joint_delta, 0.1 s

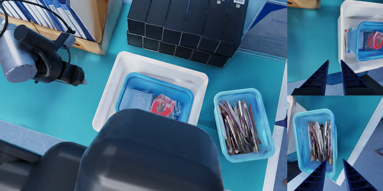R joints -28 -80 19 -90 -100 82 -103, 347 -371 175, 8 35 -93, 39 -87 -30, 38. L joints -10 90 -10 -133 87 63 44, 291 248 194, 22 -30 -93, -3 -95 30, 30. Camera 67 -18 1032, 27 8 -96, 28 -96 0

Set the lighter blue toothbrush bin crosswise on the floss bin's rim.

R497526514504523488504500
